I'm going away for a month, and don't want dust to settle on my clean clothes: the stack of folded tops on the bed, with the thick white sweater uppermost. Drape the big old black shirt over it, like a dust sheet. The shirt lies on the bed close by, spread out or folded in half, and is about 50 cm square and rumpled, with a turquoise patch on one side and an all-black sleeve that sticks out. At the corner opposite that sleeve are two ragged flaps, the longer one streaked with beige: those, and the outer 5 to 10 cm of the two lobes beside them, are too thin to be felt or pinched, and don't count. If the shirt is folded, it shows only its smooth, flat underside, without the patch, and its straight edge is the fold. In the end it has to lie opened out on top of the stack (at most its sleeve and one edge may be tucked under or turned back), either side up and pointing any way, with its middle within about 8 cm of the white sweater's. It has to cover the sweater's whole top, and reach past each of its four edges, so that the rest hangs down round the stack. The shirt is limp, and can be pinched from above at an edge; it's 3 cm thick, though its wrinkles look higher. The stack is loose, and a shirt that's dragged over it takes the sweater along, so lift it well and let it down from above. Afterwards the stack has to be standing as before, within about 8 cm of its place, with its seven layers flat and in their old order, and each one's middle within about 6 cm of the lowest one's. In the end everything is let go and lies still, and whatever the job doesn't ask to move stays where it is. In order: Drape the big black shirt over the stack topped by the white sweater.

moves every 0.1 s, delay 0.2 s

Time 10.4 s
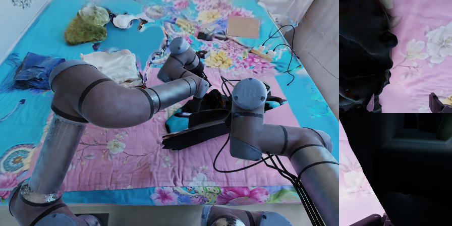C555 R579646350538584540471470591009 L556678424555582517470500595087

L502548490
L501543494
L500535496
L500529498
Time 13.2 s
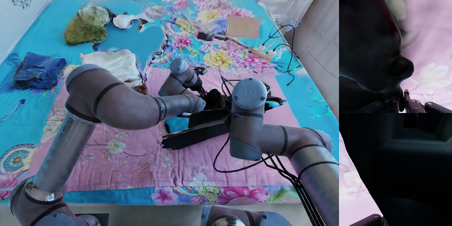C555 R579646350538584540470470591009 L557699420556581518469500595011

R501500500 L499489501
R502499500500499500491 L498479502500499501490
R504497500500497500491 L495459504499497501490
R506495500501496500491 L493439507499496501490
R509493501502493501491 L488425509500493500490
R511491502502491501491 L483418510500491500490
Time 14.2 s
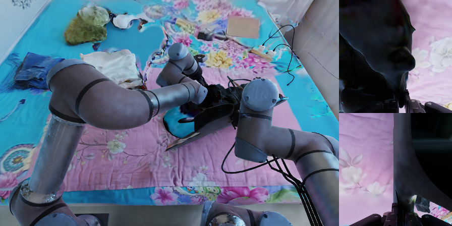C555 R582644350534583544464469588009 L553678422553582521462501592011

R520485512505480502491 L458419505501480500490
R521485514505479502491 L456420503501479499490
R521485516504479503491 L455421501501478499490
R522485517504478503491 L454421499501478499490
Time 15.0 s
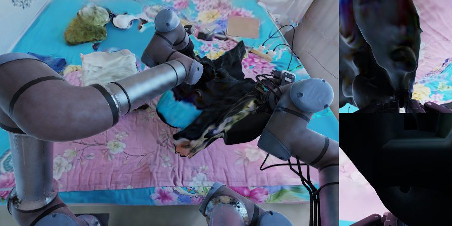C555 R592638357514581557439461570009 L534641424543582538434500575010

R504497504501496501491 L491483499501496500490
R502499502 L495489500
L497492500
L498494500
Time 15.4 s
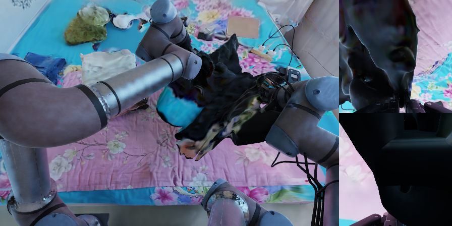C555 R594636359508580559435460564009 L529634424540582541429500570010

L499496500
L500497500
hold
hold
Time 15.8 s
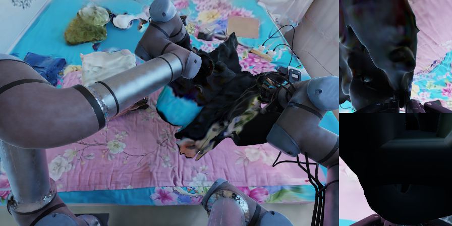C555 R594636359508580559435459564009 L528633424540582541428500570010

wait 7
R500489508500496500491 L491491498500496500490
R500479515501492500491 L482481496500492500490
R499459530502484501491 L465461492500484499490
R498442543502477502491 L450443487500477499490
R496430555502472503491 L440430483500472499490
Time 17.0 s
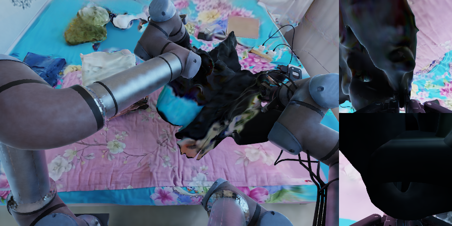C555 R594634360506580559433459562009 L527631423539582543426500568010

R494422562502469504491 L434422480500469499490
R487420567502468505491 L430419477500468500490
R479420569502467505491 L427419475500467500490
R466425569502468505491 L421423474500468500490
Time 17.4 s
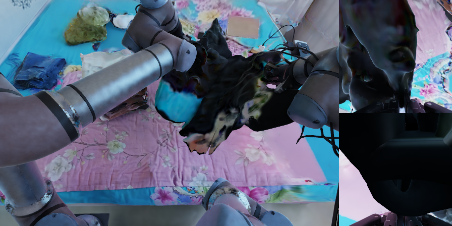C555 R593618372492579560422457546009 L514615420530581550414500551010

R455429569502469505491 L417427473500469500490
R439439565501471504491 L410436474500471500490
R428446561501473504491 L404444475500473500490
R416458553500476503491 L399456477500476500490
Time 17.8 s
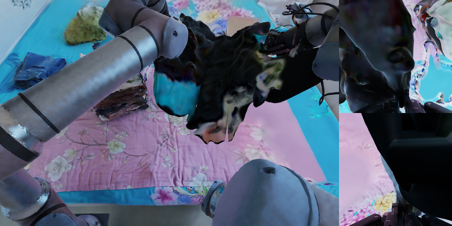C555 R586600389473578557415453523009 L496597414516582556404501527010

R407468547500479503491 L395465479500479500490
R400478540500482502491 L393476481500482500490
R395485535500485502491 L391484483500484500490
R393490531500486502491 L391489484500485500490
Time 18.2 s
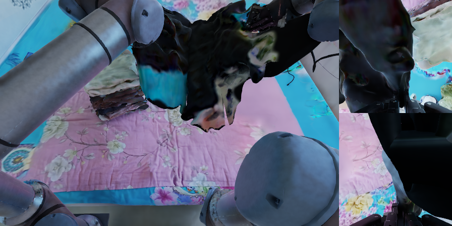C555 R567589402459576550413451505009 L473586408504582558400501506010

R392492529500487502491 L391492485500486500490
R392494528500488502491 L393494485500487500490
R391494527500488501491 L393494485500487500490
R392495527500488501491 L395495486500488501490
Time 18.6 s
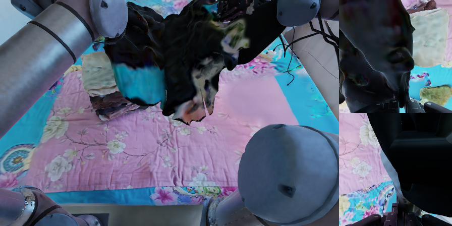C555 R542585410452576545414449494009 L448582405497582558400501494010

R393495526500488501491 L397495486500488501490
R395498525500489501491 L400498486500488501490
R397501525500489501491 L403500487500489500490
R401510524500489501491 L407509487500489500490
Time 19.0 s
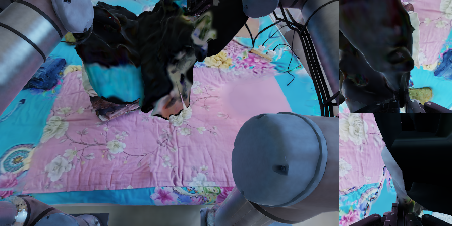C555 R516584417447575539416448486009 L423581402491582557401500483010

R405519523499490502491 L411517488500490500490
R422534519499492502491 L427533489500491500490
R438548515499493502491 L442547491500493500490
R460556510499496502491 L461555493500495500490
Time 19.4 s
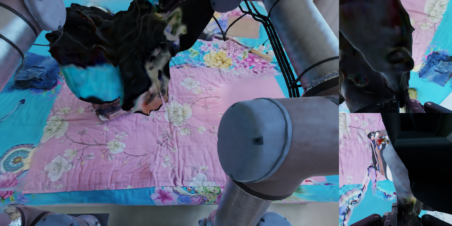C555 R492586422443575534418448478009 L400583399486582556403500475010

R477560506499497502491 L475559495
R489562503499499503491 L485561496
R496562502499499503491 L491562497
R503553502499500505491 L485560494
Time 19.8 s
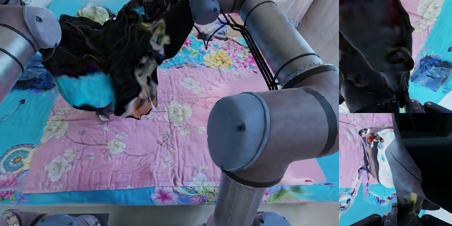C555 R480598425441574531420446475009 L389595397483582555405500470010

R507545502498500507491 L478558492
R512536503497500509491 L472558490
R514529504496500511491 L469559489
R515525504496500512491 L472561490
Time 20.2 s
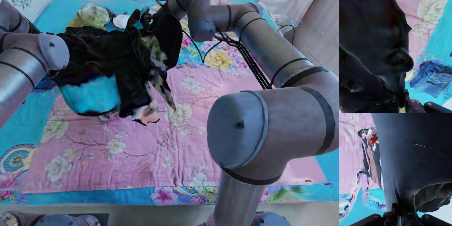C555 R480611426438572530422443475009 L386609396483582555405501470010

R515523504496500512491 L476564491
R515523504496500512491 L483563494502500494490
R514524504496500511491 L489562495503500488490
R513525504496500510491 L495559497506500479490
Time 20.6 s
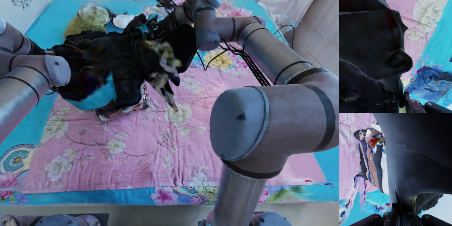C555 R483617426431567528428435477009 L380623394483581555405501470011

R512525504497500510491 L500555498508500473490
R510522503497500508491 L503546499508500472490
R507519502497500507491 L506539500508500474490
R505514501498500505491 L505527499505500481490
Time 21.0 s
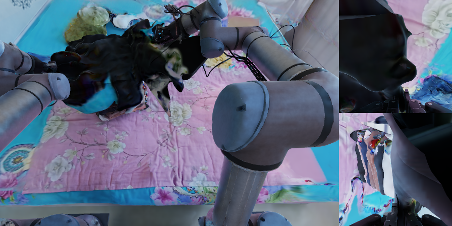C555 R486622427426561526434428479009 L378637394495580559406516470012

R503510501498500503491 L505518499503500487490
R501507500 L504512498501500493490
R501505500 L503508498500500496490
R500504499 L503506498
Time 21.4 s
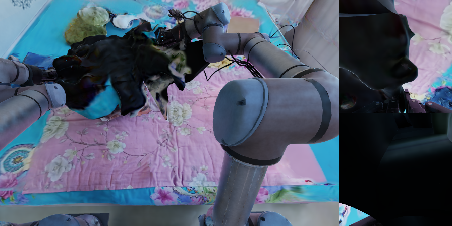C555 R488625428423558526437425480009 L379643394508576564410533472012

R500504499 L502505499
R500503499 L502503499
R500503499 L501502499
R500503500 L501502499
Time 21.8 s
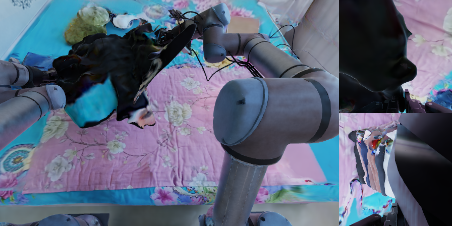C555 R488625428423558526437425480009 L379645394510576564411535472012

R500503500 L500502499
R500502500
R500502500
hold
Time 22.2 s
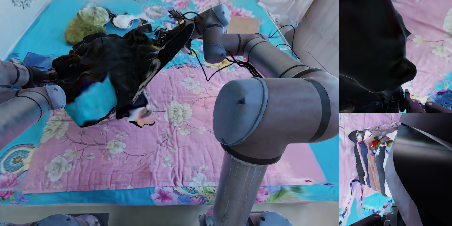C555 R488625428423558525437425480009 L379645394510576564411535472012

hold
hold
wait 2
R500501500500500501540 L500499500500500500540
R500501500500500501540 L500499500500500500540
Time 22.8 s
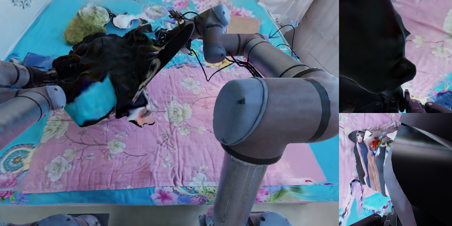C555 R488626428423558525437425480009 L379645394510576564411536471012

R500501500500500501540 L500499500500500500540
R500502500500500500540 L500499501500500500540
R501501500500500500540 L500499501500500500540
R501501500500500500540 L500499501500500500540
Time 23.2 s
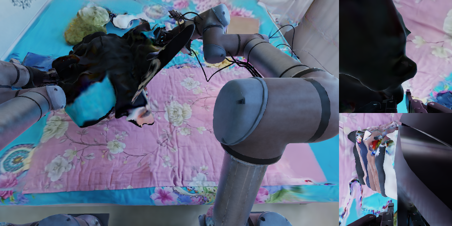C555 R487626428422558525438424480029 L379646394510577564411536471025

R501501500500500500538 L501499501501500500538
R501501500500500500538 L501499501500500500536
R501500500500500500528 L501499501500500500532
R501500500500500500514 L501500500500500500521
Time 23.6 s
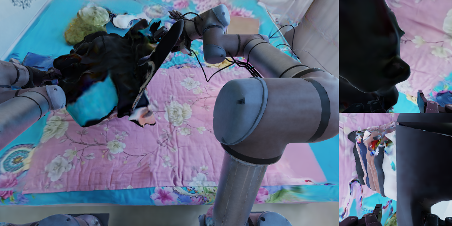C555 R487626428422558525438424480067 L379645394510577564411535471061

L501500500500500500506
hold
hold
hold
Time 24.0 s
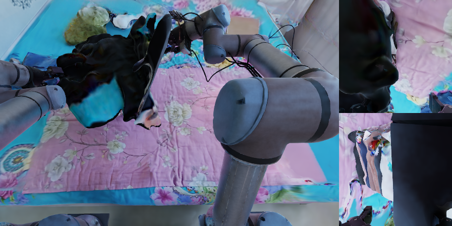C555 R488626428422558525438424480087 L379645394510576564411536471087

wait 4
R507494499 L497493494
R515489497 L494486489
R529478492501501498500 L488474477
R540468487502502497500 L482463467
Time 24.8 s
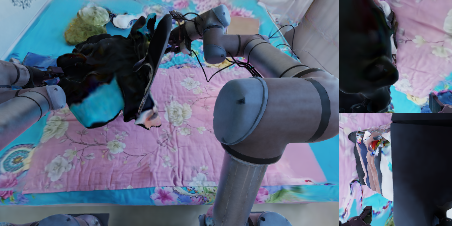C555 R488626428422558525438424480087 L379645394510576564411536471087

R545463478505504492500 L478458456501501499500
R546460470507505488500 L475455449
R543461462510508483500 L473456443502501498500
R539461457512509479500 L473458439502501497500
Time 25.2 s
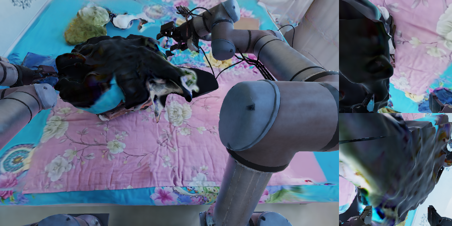C555 R496620425424559527435426480087 L376637387510576564411536472087

R537463453513510476500 L472461436502501497500
R535463452515511475500 L472463434502501496500
R529467456513510477500 L476468441502501497500
R525471461512509480500 L479472449502501497500
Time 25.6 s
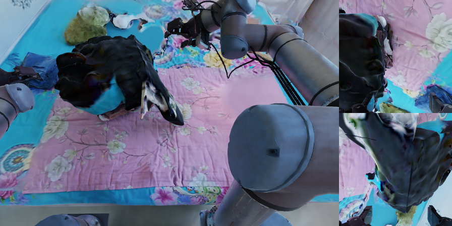C555 R506611415437568538423440479087 L369627372513575565412538473087

R517480473509507486500 L486480465
R511487483506504491500 L491487478
R505492491503502495500 L495492488
R502495495 L497496494
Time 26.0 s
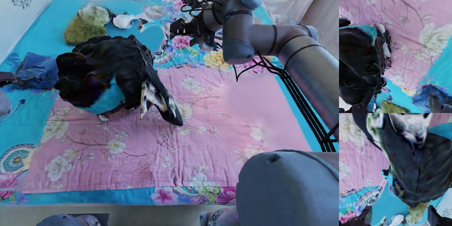C555 R512604406452573549413456480087 L365620360515574566412541474087

R500497498 L498498497
R500498498 L498499499
hold
hold
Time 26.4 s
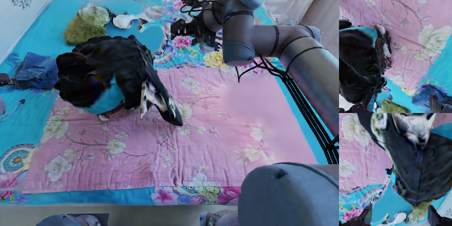C555 R513603404455573551411459481087 L364619358515573566413541475087

hold
hold
hold
hold
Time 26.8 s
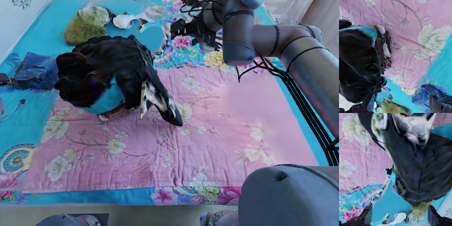C555 R513602404455574551411459480087 L363619358515573566412541475087

hold
hold
hold
hold
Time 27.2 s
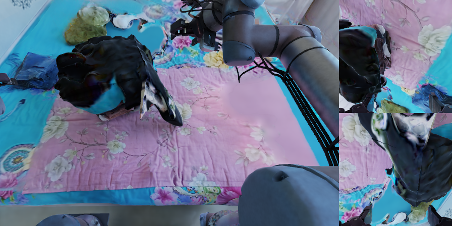C555 R513602404455573551411459480087 L363619358515573566413541475087

hold
hold
hold
hold
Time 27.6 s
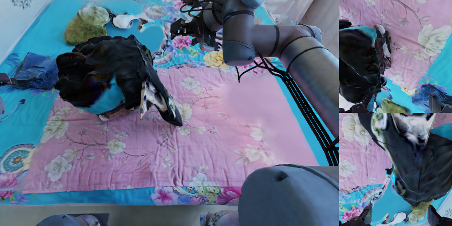C555 R513602404455573551411459480087 L363619358515573566412541475087

hold
hold
hold
hold
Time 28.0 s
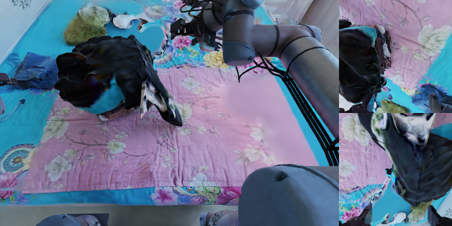C555 R513602404455573551411459480087 L363619358515573566412541475087

done
